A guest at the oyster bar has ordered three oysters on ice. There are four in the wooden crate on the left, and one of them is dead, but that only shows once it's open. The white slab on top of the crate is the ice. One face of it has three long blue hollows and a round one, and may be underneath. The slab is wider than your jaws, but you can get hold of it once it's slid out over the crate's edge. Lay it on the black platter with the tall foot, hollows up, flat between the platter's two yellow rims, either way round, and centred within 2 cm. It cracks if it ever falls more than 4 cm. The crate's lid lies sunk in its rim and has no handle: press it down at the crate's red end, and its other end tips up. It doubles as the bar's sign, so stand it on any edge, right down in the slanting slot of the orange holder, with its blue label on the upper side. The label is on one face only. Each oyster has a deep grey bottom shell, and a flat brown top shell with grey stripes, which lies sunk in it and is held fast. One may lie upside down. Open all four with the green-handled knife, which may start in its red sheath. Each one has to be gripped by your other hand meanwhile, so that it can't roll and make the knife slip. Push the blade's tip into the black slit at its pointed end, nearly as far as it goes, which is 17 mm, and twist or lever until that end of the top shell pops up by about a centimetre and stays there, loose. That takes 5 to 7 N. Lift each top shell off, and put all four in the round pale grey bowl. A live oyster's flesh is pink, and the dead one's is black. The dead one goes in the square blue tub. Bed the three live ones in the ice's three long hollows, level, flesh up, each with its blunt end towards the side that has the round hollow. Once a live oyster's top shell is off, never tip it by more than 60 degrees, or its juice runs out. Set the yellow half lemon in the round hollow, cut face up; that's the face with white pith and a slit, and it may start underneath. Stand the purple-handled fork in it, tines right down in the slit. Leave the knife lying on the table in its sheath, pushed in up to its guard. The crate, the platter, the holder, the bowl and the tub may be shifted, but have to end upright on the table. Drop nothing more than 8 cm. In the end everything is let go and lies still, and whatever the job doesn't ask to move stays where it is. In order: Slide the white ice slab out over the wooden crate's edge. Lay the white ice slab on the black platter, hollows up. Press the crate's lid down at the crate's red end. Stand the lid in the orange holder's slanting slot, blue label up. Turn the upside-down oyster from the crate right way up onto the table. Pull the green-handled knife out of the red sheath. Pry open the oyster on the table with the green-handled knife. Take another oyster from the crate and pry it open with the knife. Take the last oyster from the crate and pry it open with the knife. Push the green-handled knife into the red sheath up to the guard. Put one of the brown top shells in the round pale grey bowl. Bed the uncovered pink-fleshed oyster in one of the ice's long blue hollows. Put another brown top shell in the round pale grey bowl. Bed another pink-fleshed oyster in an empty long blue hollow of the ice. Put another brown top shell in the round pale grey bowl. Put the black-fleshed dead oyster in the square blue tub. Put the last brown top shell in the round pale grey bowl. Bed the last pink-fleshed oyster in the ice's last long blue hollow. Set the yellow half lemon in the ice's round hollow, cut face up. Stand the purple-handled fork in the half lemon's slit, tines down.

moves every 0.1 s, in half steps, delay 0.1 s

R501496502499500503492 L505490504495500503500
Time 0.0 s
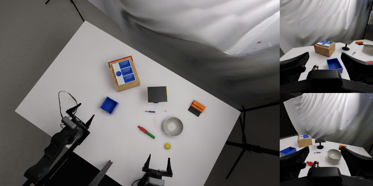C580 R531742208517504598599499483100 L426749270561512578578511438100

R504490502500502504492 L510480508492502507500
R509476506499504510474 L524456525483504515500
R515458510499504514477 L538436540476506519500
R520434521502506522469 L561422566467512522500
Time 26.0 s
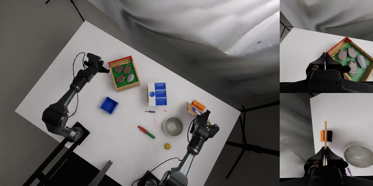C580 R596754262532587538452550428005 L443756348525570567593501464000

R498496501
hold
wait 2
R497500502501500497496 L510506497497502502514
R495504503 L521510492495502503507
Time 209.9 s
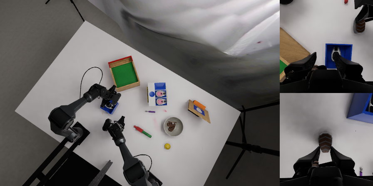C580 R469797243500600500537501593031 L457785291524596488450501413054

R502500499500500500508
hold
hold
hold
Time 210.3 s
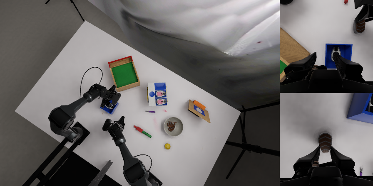C580 R469797243499600500537500593031 L457785291524596488450501413054

R499492498
R501486497
R502476499
R502464499
R522460501501502502500 L505490492
R538458505502504503500 L511482484500500496500
R577464507504508507500 L525472457498500489505
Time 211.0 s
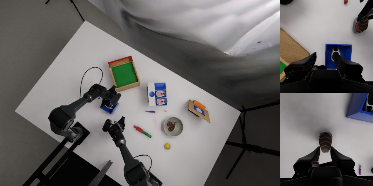C580 R471794242500600500537500593031 L457785290523596487450501413054

R609470506505512509500 L538462435497498483505
R637474506507514512500 L546476395492494479500
R647472511511516514500 L551494371490492476500
R654470514511516514500 L534522355489486478500
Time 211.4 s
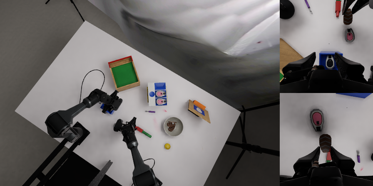C580 R490790241497600500544501590031 L463781278530594484450502414058

R656468515511516514500 L520542352489482481500
R658468514513514513500 L498550370492478486500
R658468514514514515500 L485548390494478490500
R660468513513514513500 L480534428499480494500
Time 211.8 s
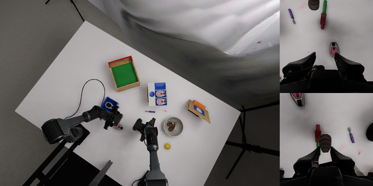C580 R518786242490599505553501585031 L465788253538590481456499410058

R659468511513514513500 L481522458502486496500
R657466512513514513500 L490510483502490496500
R654466512511514514500 L495502496503494498500
R633474511508512514500
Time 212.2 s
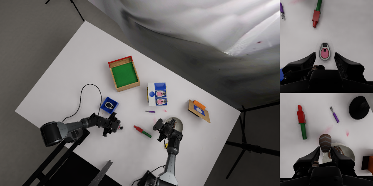C580 R545782243485598512561499579031 L462792245540590483462499407058

R611480510507510512500 L498498504
R571502509505506509500 L498498504
R543520509504502507500 L498498504
R520538509 L497500502
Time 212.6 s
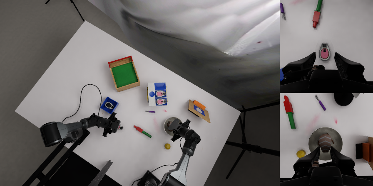C580 R563782243481597516566501575031 L463792245541590483463500407058

R510546513 L497502502
R507538515
R503530512
R502516511
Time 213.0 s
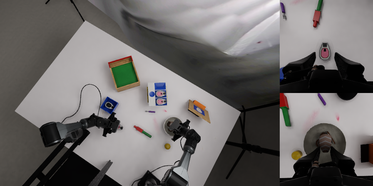C580 R564788243479597515565502576031 L462792245541590484463500407058

R502506511
R501500509
R501498509
R501498509
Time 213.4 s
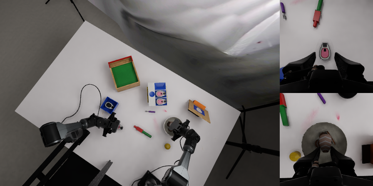C580 R564790244479597515565502576031 L462792245541590484463500407058

R501498509
R502498508
R503498505
R503498505
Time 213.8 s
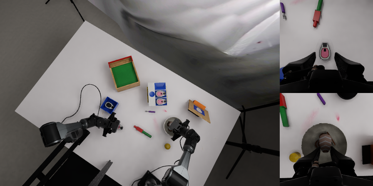C580 R563790244479596516565502576031 L462792245541590484463500407058

R503498505
R502498503
R502498503
hold
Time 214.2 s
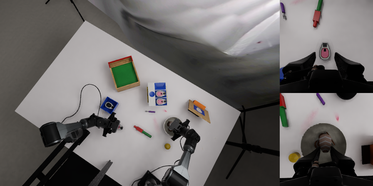C580 R564790244479596516565502576031 L462792245541590484463500407058

hold
hold
hold
hold
R499500498500500500515
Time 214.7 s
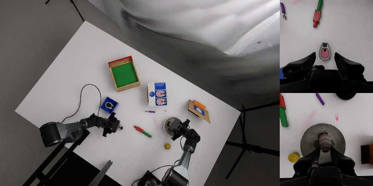C580 R564790245479596517566501576031 L462792245541590484463500407058

R499500498500500500515
R499500498500500500509
hold
hold
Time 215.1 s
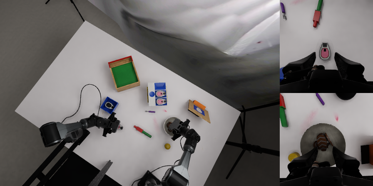C580 R564790245479596517566501576046 L462792245541590484463500407058

hold
R499492498 L500502500
R499482498 L502504499
R499472498 L503510498
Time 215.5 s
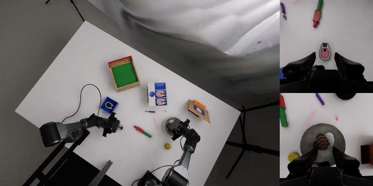C580 R564790245479596517566501576046 L462792245541590484463501407058

R499462498 L504514500500498500500
R500464496 L505524497
R500470496 L504532495
R501480495 L503534493
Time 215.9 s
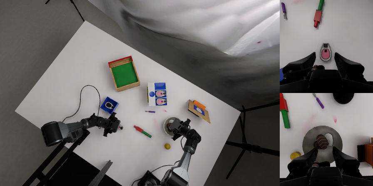C580 R564786245479596518565500576046 L463794246542589485465501406058

R501486495 L503532493
R501490495 L504522495
R501492495 L501514495
R501492495 L500510496
